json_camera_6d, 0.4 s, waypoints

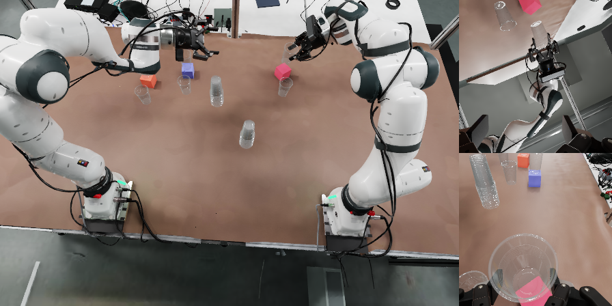R 302 -492 1236, -74 22 64, 1 -94 34, 62. L -42 -446 996, 97 -3 22, -3 -100 -3, 90. Camera 1124, 1 -39 -92
{"right": {"position": [0.302, -0.492, 1.236], "rotation": [-0.675, -0.259, -0.691, 0.010, -0.940, 0.342], "gripper": 0.062}, "left": {"position": [-0.042, -0.446, 0.996], "rotation": [-0.225, -0.018, 0.974, -0.028, -0.999, -0.025], "gripper": 0.090}}

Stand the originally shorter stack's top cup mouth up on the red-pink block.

{"right": {"position": [0.315, -0.495, 1.259], "rotation": [-0.725, -0.274, -0.632, 0.013, -0.923, 0.385], "gripper": 0.063}, "left": {"position": [-0.041, -0.448, 0.999], "rotation": [-0.224, -0.022, 0.974, -0.027, -0.999, -0.029], "gripper": 0.089}}
